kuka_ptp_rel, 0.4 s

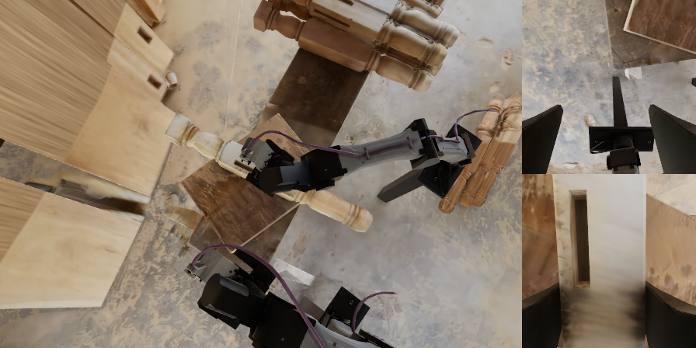R joints 51 136 135 -52 30 31, 410 95 164, 71 10 -70, 16 -99 2, 67. L joints 12 85 111 -87 5 10, 275 358 321, 48 0 -88, 0 -100 0, 87. Camera 271 290 1239, 12 -17 -98, -80 -60 0

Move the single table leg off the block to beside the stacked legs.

R: PTP_REL {A1 0.18, A2 0.32, A3 0.78, A4 -0.70, A5 0.02, A6 0.18}
R: GRIP(25.7)
